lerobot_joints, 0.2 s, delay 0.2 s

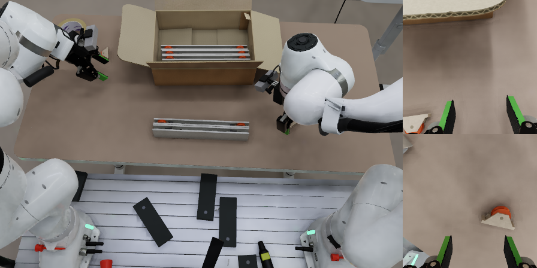R joints 65 -27 -38 -153 -24 120 -6, 316 -273 57, -11 -14 -98, 79 -61 0, 67. L joints 45 0 -39 -136 -49 127 125, 499 341 57, 7 -59 -81, -99 -10 -1, 66. Camera -196 -9 1026, 43 1 -90, 4 -100 0
{"right_j1.pos": 65.4, "right_j2.pos": -26.8, "right_j3.pos": -38.5, "right_j4.pos": -153.1, "right_j5.pos": -24.2, "right_j6.pos": 119.6, "right_j7.pos": -6.3, "right_grip.pos": 76, "left_j1.pos": 44.9, "left_j2.pos": 0.3, "left_j3.pos": -39.1, "left_j4.pos": -135.5, "left_j5.pos": -48.5, "left_j6.pos": 126.7, "left_j7.pos": 125.5, "left_grip.pos": 74}

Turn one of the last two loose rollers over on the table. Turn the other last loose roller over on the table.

{"right_j1.pos": 65.1, "right_j2.pos": -19.8, "right_j3.pos": -40.9, "right_j4.pos": -147.5, "right_j5.pos": -19.8, "right_j6.pos": 116.3, "right_j7.pos": -3.8, "right_grip.pos": 75, "left_j1.pos": 46.3, "left_j2.pos": 10.4, "left_j3.pos": -36.4, "left_j4.pos": -125.2, "left_j5.pos": -42.5, "left_j6.pos": 125.1, "left_j7.pos": 122.7, "left_grip.pos": 75}
